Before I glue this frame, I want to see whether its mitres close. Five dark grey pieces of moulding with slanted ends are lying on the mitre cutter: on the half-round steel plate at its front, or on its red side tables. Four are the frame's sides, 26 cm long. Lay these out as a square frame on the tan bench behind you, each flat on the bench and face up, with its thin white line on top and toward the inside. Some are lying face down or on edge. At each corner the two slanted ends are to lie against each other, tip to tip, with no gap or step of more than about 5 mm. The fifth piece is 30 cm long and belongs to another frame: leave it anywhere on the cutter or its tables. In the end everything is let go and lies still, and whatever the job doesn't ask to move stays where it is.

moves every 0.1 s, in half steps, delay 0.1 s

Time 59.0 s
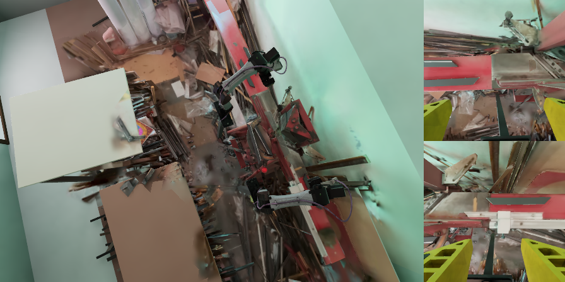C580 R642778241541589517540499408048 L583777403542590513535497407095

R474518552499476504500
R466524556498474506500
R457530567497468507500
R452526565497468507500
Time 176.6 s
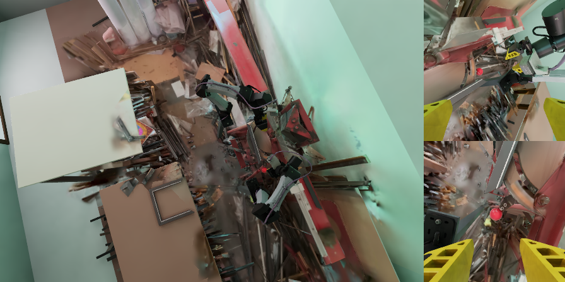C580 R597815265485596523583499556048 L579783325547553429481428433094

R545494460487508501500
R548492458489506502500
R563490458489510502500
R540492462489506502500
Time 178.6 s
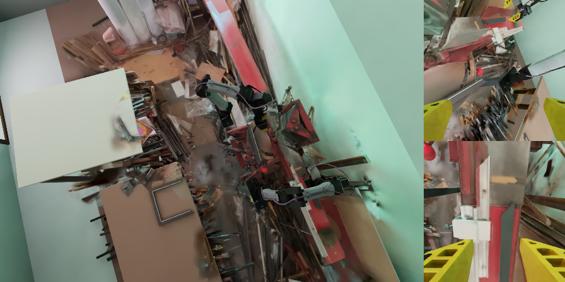C580 R653816246496598519592496540048 L579783325547553429481428433094

R522516448494498510500
R521516446494498510500
R529520436496500509500
R516518442496500511500
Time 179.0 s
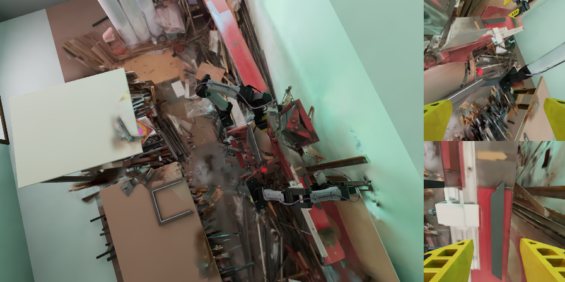C580 R662819238497598518592496538048 L579783325547553429481428433094

R511524442496500511500
R510526446496498511500
R512528447496498511500
R505526453496498511500
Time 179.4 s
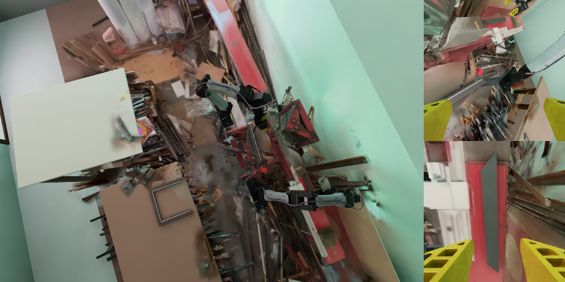C580 R670824228497598518593496536048 L579783325547553429481428433094

R497526458496498511500
R491522469498498512500
R488522474498498512500
R485522477498498512500
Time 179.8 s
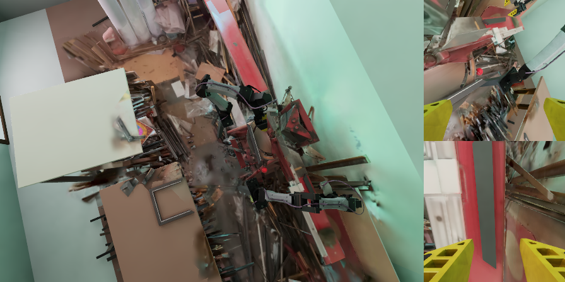C580 R673827223497598517593496536048 L579783325547553429481428433094

R482518480498498512500
R480514484498500510500
R479516488498500512500
R476518489499500513500
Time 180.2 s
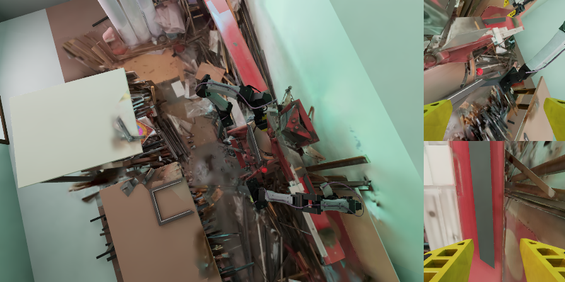C580 R675830220498599517593495536048 L579783325547553429481428433094

R471524491499500515500
R469522492499500515500
R466518493498500516500
R464516495500500517500
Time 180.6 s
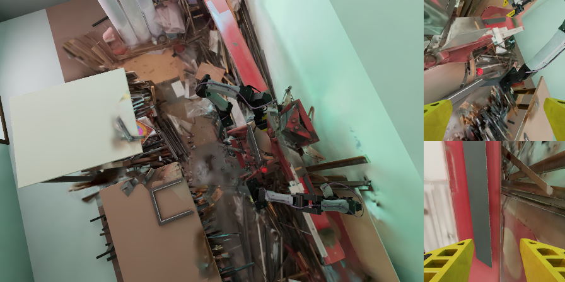C580 R676831219500599517593494536048 L579783325547553429481428433094

R463514497500500517500
R463514497500500517500
R462514498500500517500
R464512499500500517500
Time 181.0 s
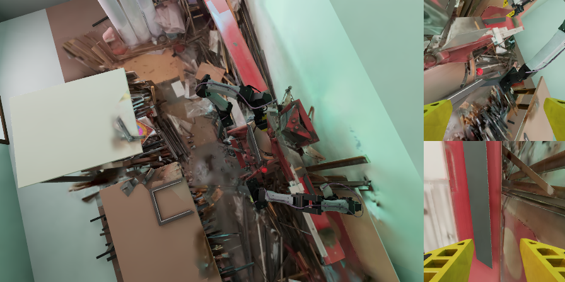C580 R675832219498599517593496536048 L579783325547553429481428433094

R471508497499500515500
R481502499499500508500
R490500498
R496498500
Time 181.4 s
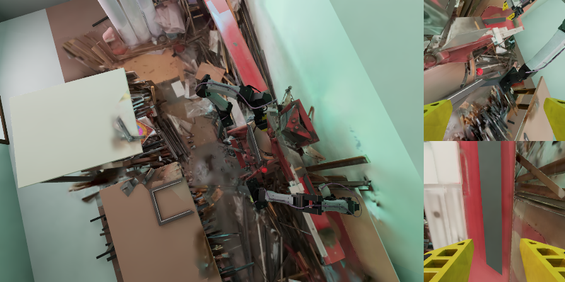C580 R672833219492598517593501536048 L579783325547553429481428433094

hold
R502496501
R502496501
R502496501
R502496501
R502496501
R502496501
R502496501
R504496501
R504496500
R504496500
R504496500
R504496500
R504496500
R504496500
R501508503501500498491
R499520504501500498491
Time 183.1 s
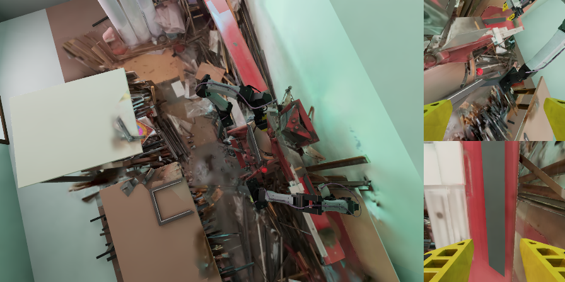C580 R672833219492598516593502536046 L579783325547553429481428433094

R496538505500500500495
R493546506
R500534506
R503532503
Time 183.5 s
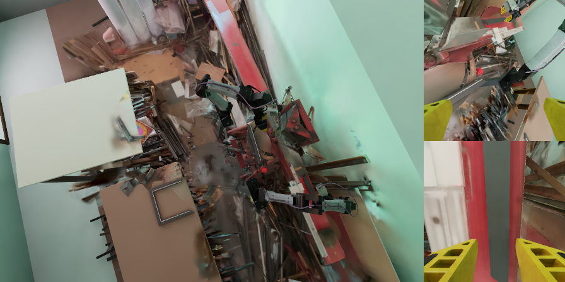C580 R670839219491598517593503536039 L579783325547553429481428433094

R506530502
R503526503
R501526503
R500526504
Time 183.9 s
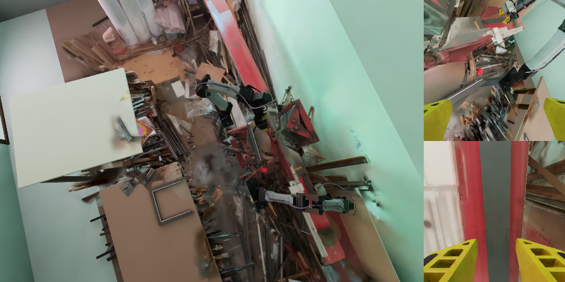C580 R671841219493598516593501536039 L579783325547553429481428433094

R497532503
R497528503
R497530503
R497532503
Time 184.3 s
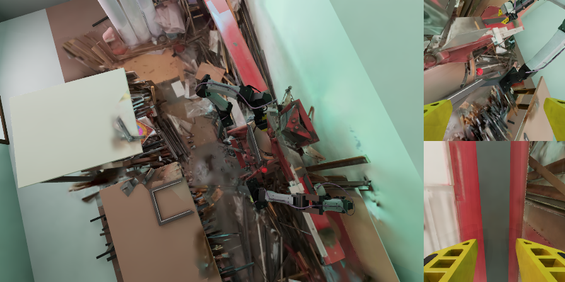C580 R671843219494598516593500536039 L579783325547553429481428433094

R494532504
R494528504
R494524504
R492524505502500505500
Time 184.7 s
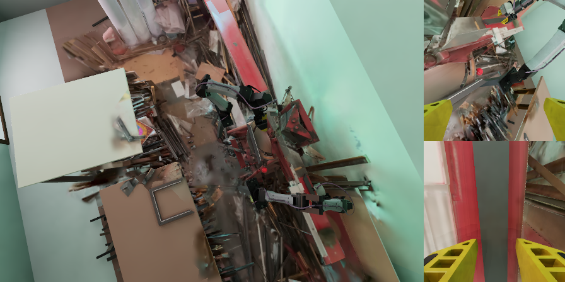C580 R672844219495599516593499536039 L579783325547553429481428433094

R492524505502500507500
R492524505502500507500
R494520504502500505500
R496514505
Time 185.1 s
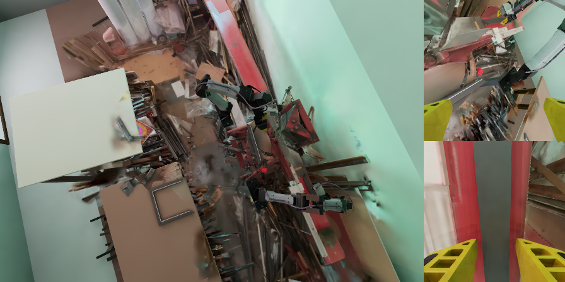C580 R671846219493598516593501536039 L579783325547553429481428433094

R497508503501500503462
R499502504502500501462
R499500504502500501474
R499500502502500501474
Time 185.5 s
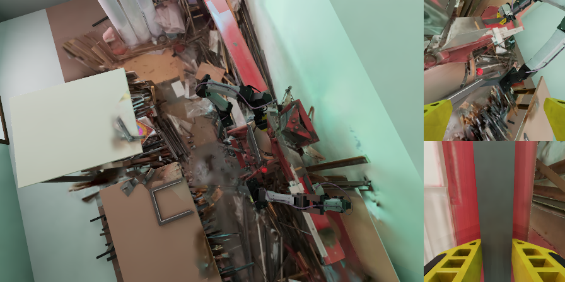C580 R671847219492598517593501536027 L579783325547553429481428433094

R499500502502500501474
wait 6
R501492503 L503502493500504500500
R499482502 L508504484501508498500
R501458503 L512506479503510499500
R502436501 L514504475501514496500
R503412499 L512500475500514494500
R498398499 L512492475499514491500
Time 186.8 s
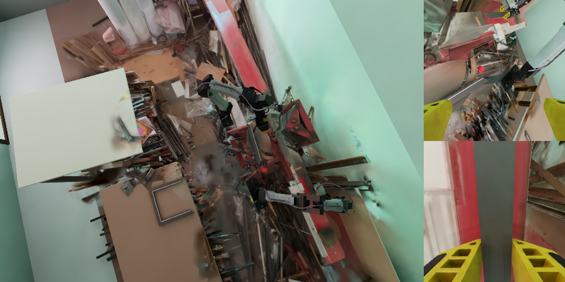C580 R671842220491598518593501536027 L581786323543556429481429433094

R492410499496498499490 L509488478497512490500
R481402506493496495490 L510490478498512493492
R470394512490494494490 L510490478498512493492
R470392512487492489490 L510490480498512493495
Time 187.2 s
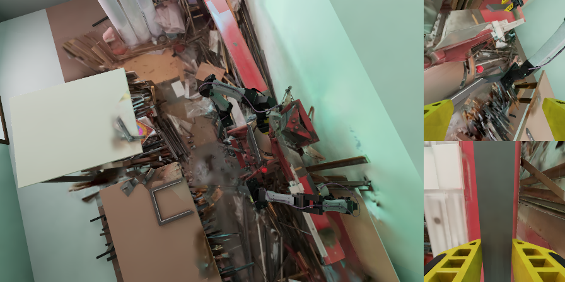C580 R670835220489598519593503536027 L582787320541556427478429433089

R462390515482490485490 L509488476497514490500
R452396514479488483490 L510486474497516490500
R441404514476488484490 L511488470497516490500
R427416513474486484490 L511490470497516490500
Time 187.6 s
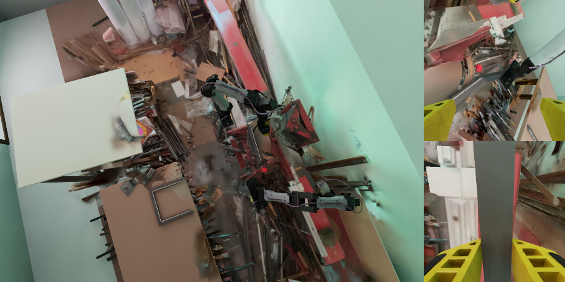C580 R666822225494599514591500542027 L583789318537556426475429434087

R422424509472488483490 L511490472497516490500
R419428505472488483490 L511490472497516490500
R446442496476492484490 L509488476497512490500
R443448491477492483490 L507488475497512490500
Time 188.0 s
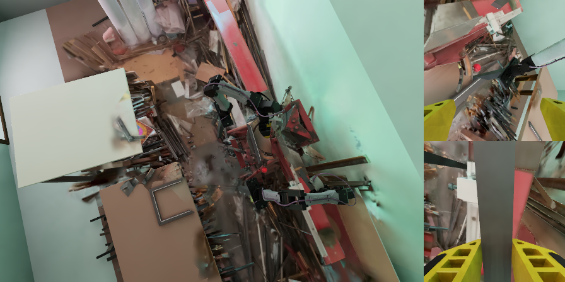C580 R653811230499600504586498552027 L585791314533556424470430435087

R436456488476492480490 L507488475495514490500
R420452491473488477490 L511492472497514492500
R443450491478490474490 L509492476497512492500
R446454486478492472490 L507492475497514492500
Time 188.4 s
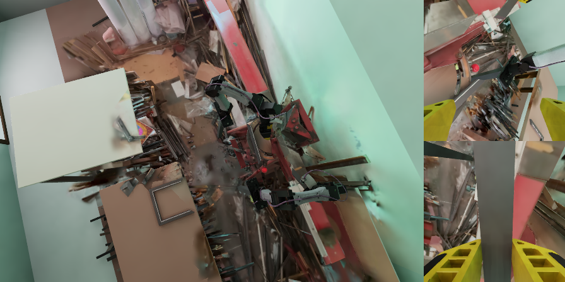C580 R642806232505600497581497558027 L586792312530556423467430437087

R439466481477492472490 L508490473495514490500
R426472480475488471490 L509492471497516492500
R428468492480484462490 L511498466497518492500
R438470500485482456490 L511500461497520492500
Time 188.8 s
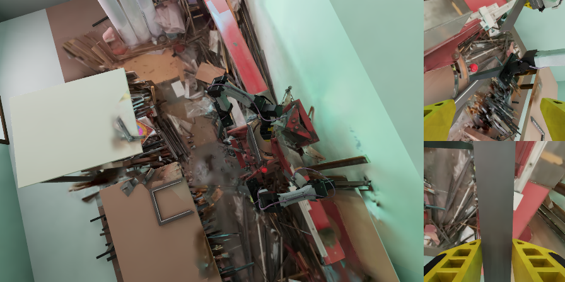C580 R630803233515598491575494566027 L587794309526556421464430438087

R457482524494478455490 L510502457495522490500
R477488545502478456490 L510504457495522490500
R497488565514478458490 L511500461495520490500
R506486575521482461490 L508496467495518490500
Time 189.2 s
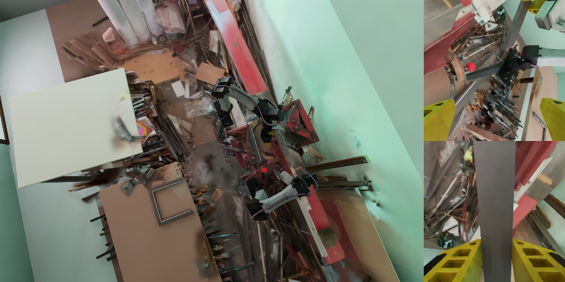C580 R620803239528596494562486577027 L588797304521556420459430441087

R511482560520490465490 L506490474494514489500
R506480562525490467490 L504492474493514491500
R500478568530488466490 L504494474495514492500
R499478559528488470490 L503498475496512494500
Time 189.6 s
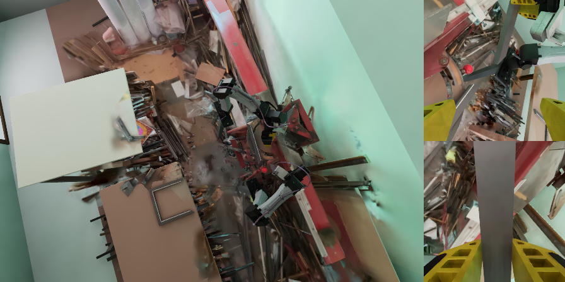C580 R617805251537593509548473584027 L589798301517554418454431444087

R493476564534488472490 L504502474496512494500
R489476569540488474490 L504498474496514494500
R492478561535492477490 L503496475496512494500
R491476557539494481490 L503496480496512494500
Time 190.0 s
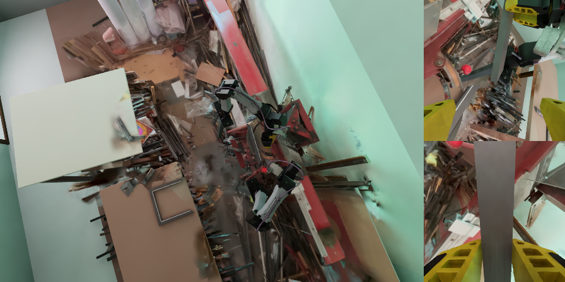C580 R612806259540589522537463585027 L589800299515555417452431446087

R495474554541498483490 L502492484496510494500
R491476552542496484490 L502490484496508494500
R496472545538498485490 L501490485495508496500
R500470540537500486490 L501490485495508496500
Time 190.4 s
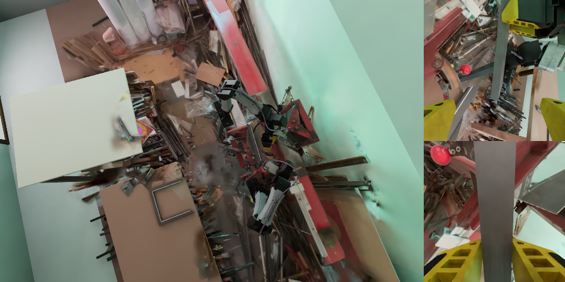C580 R608807265540585534531453583027 L589801298513554417450431447087

R500470539535502488490 L501492485495508496500
R501470537534502489490 L503492486495508496500
R502470535531502491490 L501492485495506496500
R503468531531502491490 L501492485497506497500
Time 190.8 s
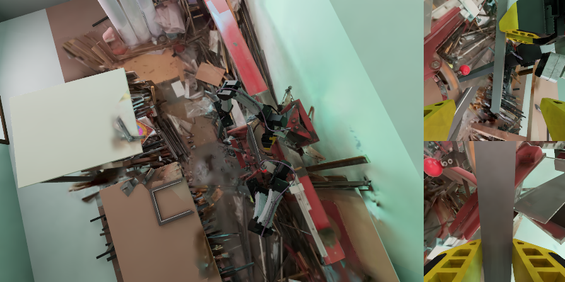C580 R605808268539582542528446580027 L590801297512554417450431448087

R507468526528502489490 L501492487497506497500
R505468526528502489490 L501494487497506497500
R505468527530502490490 L503496486497508497500
R505468527530502490490 L503496486497508497500
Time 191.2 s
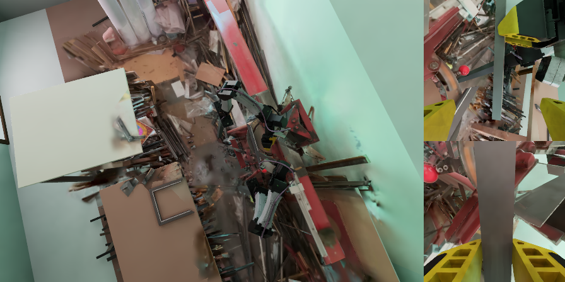C580 R603808270538580547527442577027 L589802296512554416449431449087

R508468524527504491490 L501494485497508497500
R511466521523506490490 L501492487497506497500
R514464520521506489490 L500488489495506496500
R514464518521506491490 L502488490495506496500
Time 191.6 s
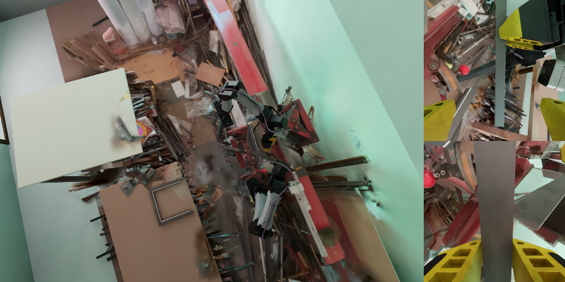C580 R602808271537579550526440576027 L590802296511554416449431449087

R518464515521506489490 L502488490495506496500
R518466515521506489490 L501492492497504497500
R516468515519506490490 L500496494
R513478511512506492490
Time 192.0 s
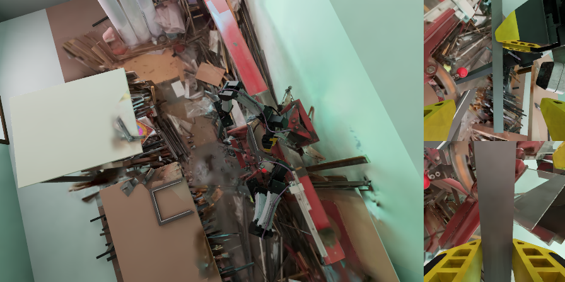C580 R603806273538575554525436572027 L590801295510552415447431451087

R510486506508504497490
R507494503
hold
hold
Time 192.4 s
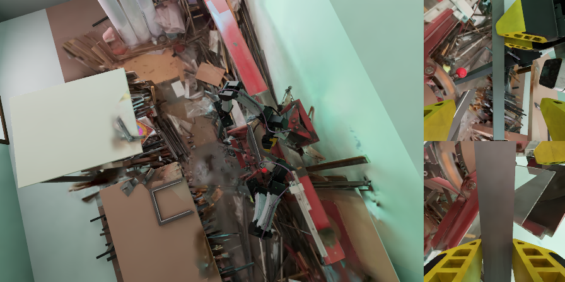C580 R604804274541572556525432569027 L590801294510552415446431451087

hold
hold
L495510490500500500472
L493520480501500498472
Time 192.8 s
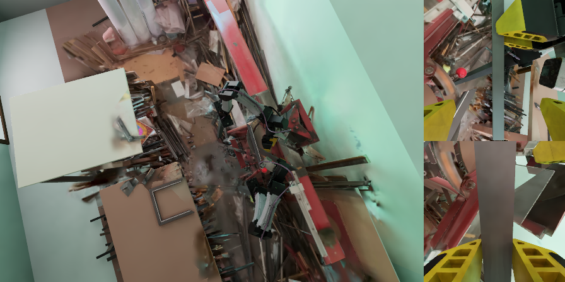C580 R604804274541572556525432569027 L590801294510552415446431452081

L489530472501500498485
L490540475
L492546482505494504500
L496542488504492506500
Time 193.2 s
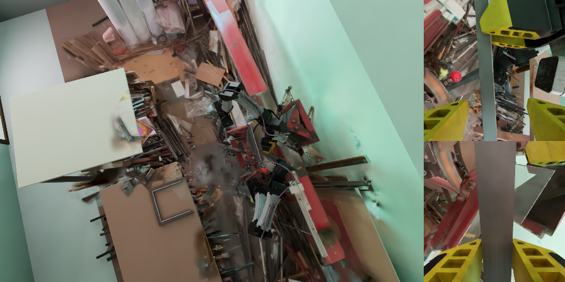C580 R604804274541572556525432569027 L587803288508550414442432455060

L498538493505492504500
L500536496503492503500
L498536495505494504500
L496536494504494506500
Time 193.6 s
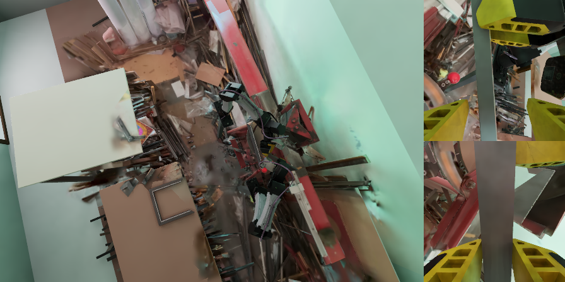C580 R604804274541572556525432569027 L587804286509550414441433455060

L497536497504494506500
L497532501504492506500
L498530506506492507500
L499528508506492507500
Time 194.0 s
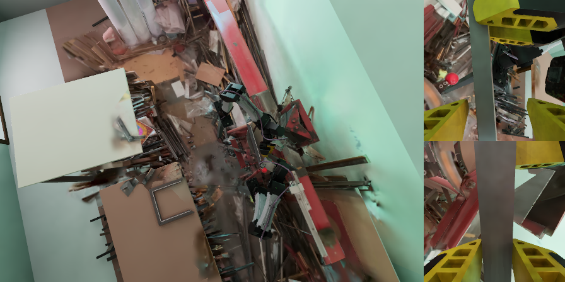C580 R604804274541572556525432569027 L587806284509550414441433455060

L499526508506494507500
L499526508506494507500
L498526510504494506500
L497524507504494506500
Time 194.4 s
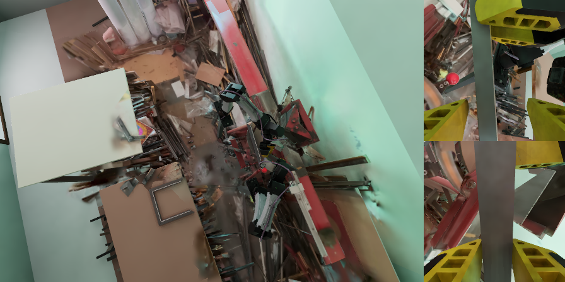C580 R604804273541572556525432569027 L587807284509550414442433454060

L498516506502496505500
L501504503
hold
L500500500500500500460
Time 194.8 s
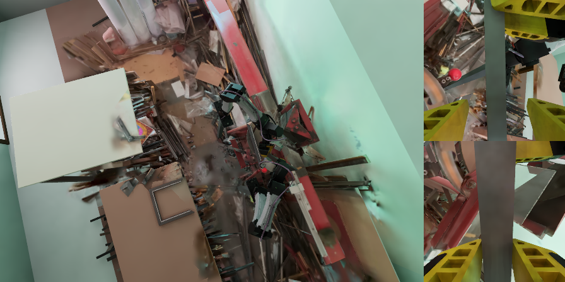C580 R604804273541572556525432569027 L586809285510552415444432452060

L500500500500500500460
L500500500500500500460
L499500502500500500480
L498498499500502500485
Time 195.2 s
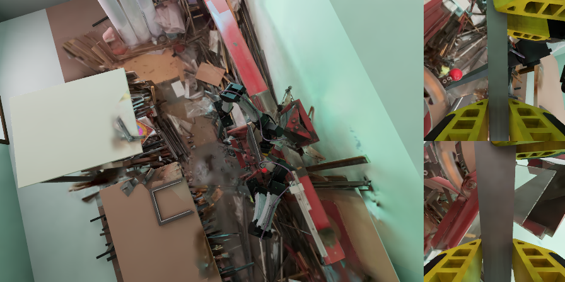C580 R604804273541572556525433569027 L587810285510552415445432451016

L498498499500502500485
L498498499500502500485
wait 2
R500498500501502498540
R500498500501502498540
R500498500501502498540
R500498500500502500516
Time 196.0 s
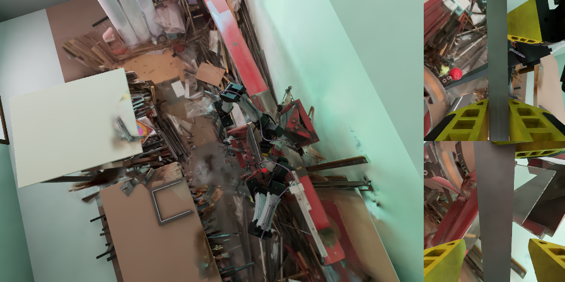C580 R604804273541572556525433569067 L586810286510553415445432451016

R500498500500500500511 L501496498
L501496498
L503496499
L503496499
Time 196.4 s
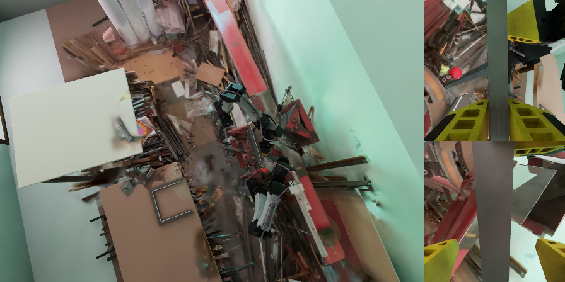C580 R604804273541572555525432569080 L586810286509553415445432452016

L503496499
L503494499
L503496499
R495494496 L506498500
R490488494 L507502503
R476474484 L514510509
R466464476501502503500 L518516515499500497490
R455450472503502508500 L521518523498502489490
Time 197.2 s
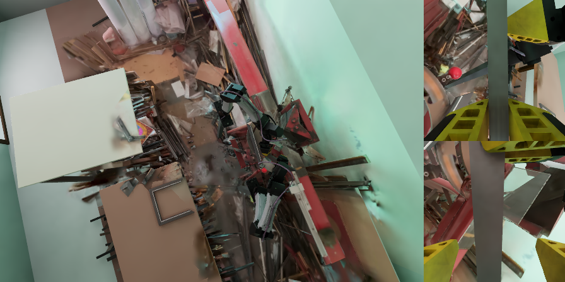C580 R600800273540572557523432569080 L587811286508553415445432452016

R452446469505502515500 L519520529496504481490
R468468473501504513500 L509516521496504483490
R463472479501502520500 L495514519496508477490
R454474487503498525500 L487506518496512471490
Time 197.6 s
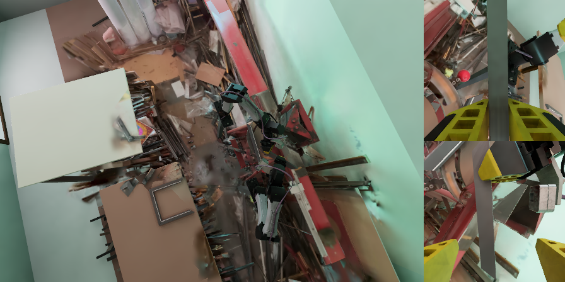C580 R594791272535571562525430567080 L589813289511552415440435453016

R455472494504496523500 L485500518496510471490
R448468497506494528500 L475492516495514464490
R439468498504490534500 L465486512493516457490
R443474498503488531500 L466486511493516461490
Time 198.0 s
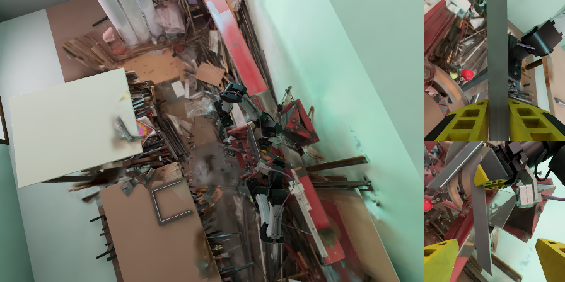C580 R586783271523571567530429564080 L586816291512550414429444458016

R438470495504486534500 L453492506496520460490
R431470491504482536500 L443498498497524458490
R436474493503482531500 L445502498499522463490
R433470490504478534500 L438504495499524463490
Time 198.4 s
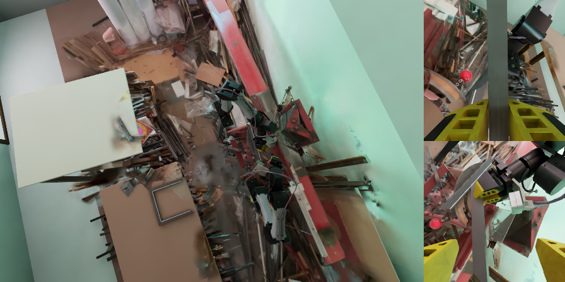C580 R578777271509569571534430563080 L579816292510548413418455466016

R430470488504476536500 L431506495499526459490
R440478490502478529500 L441506497500520466490
R436476488504476529500 L437508497500522466490
R432476487503472531500 L438506495498522465490
